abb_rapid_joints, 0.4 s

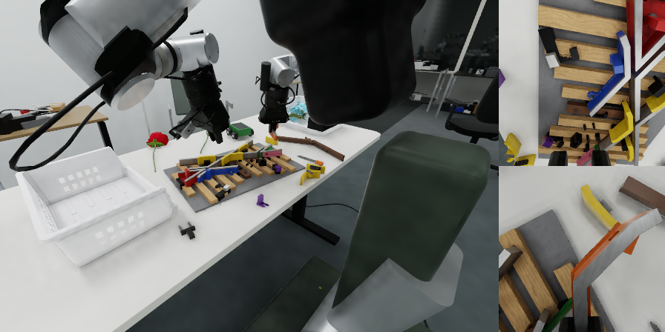R joints -39 -49 50 -107 -28 81 6, 310 -230 108, 21 -16 -96, -56 -83 1, 9. L joints -38 52 -43 -125 52 81 -66, 240 117 190, 0 -25 -97, 100 0 0, 19. Camera -295 509 447, 62 -62 -48, -70 -71 0
T_ROB_R: MoveAbsJ [-38.5,-49.3,49.5,-106.9,-28.4,81.1,5.5], vmax, fine, tool0;
T_ROB_R: g_MoveTo 9.1;
T_ROB_L: MoveAbsJ [-37.8,51.7,-42.5,-125.1,51.6,81.2,-65.8], vmax, fine, tool0;
T_ROB_L: g_MoveTo 18.6;

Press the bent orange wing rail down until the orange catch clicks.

T_ROB_R: MoveAbsJ [-39.6,-44.1,50.0,-107.3,-26.2,86.8,11.9], vmax, fine, tool0;
T_ROB_R: g_MoveTo 0.0;
T_ROB_L: g_MoveTo 19.6;
